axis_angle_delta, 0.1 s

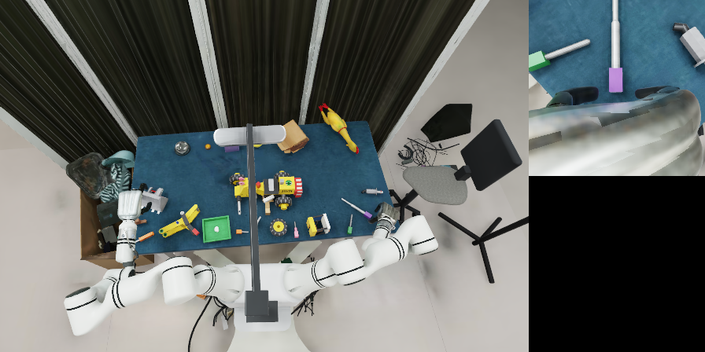R 287 -504 39, 31 34 -89, 74 -67 0, 44, tips -7 86 129, -20 123 150, -18 82 83, -33 77 73, -53 77 67. L 354 432 240, 58 -34 -74, 81 12 58, 49, tips -3 85 144, 13 129 162, 19 77 104, 39 77 99, 54 76 80. Camera -154 7 1356, 45 -3 -89, -6 -100 0

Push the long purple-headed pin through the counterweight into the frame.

right position: 0.4 0.4 -0.5; rotation: -0.35 -0.73 -0.59 0.3; gripper: 4.1; thumb: 0.0 -0.1 0.1; index: 0.0 0.0 0.0
left position: 0.0 0.0 0.0; gripper: 4.9; thumb: 0.0 0.0 0.0; index: 0.0 0.0 0.0; ring: 0.0 0.0 0.0
